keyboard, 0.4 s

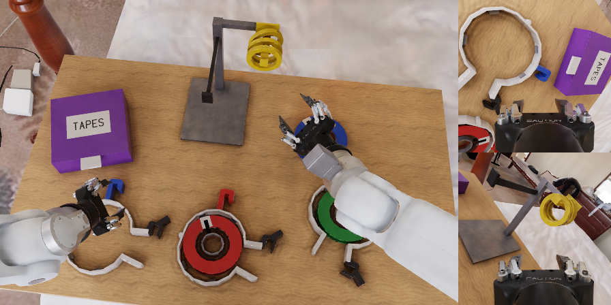R 131 806 501, -30 40 87, 65 -58 49, 63. L -230 866 326, 15 81 57, -43 -46 77, 59. Camera 1072, 0 90 44, 100 0 0

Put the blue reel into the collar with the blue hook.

R> d19 f29 s9 k15 q3 l8 L> d31 r22 s22 k9 l14
